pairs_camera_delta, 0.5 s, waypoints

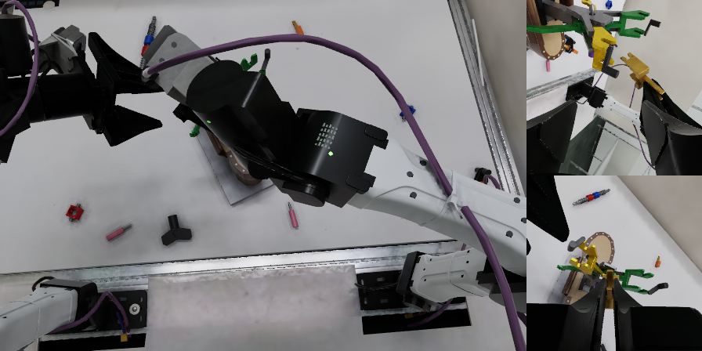R -68 -125 549, -51 -61 61, 65 -73 -19, 7. L -158 -106 576, 76 -25 61, 37 -60 -71, 71. Camera 804, -1 -33 -94

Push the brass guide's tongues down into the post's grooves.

R: position x=-1 y=-49 z=+8 rotation rx=-5.0 ry=-19.6 rz=+21.1 grip=-7 | L: position x=+2 y=-4 z=+0 rotation rx=-0.6 ry=+1.5 rz=-0.4 grip=+1
